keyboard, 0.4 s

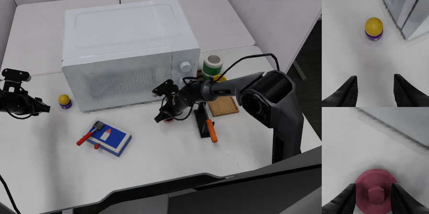R 26 763 539, -27 91 32, 76 0 65, 38. L -401 647 481, 11 85 51, 98 0 -22, 40. Camera 796, 0 80 59, 100 0 0

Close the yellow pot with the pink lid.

R> x14
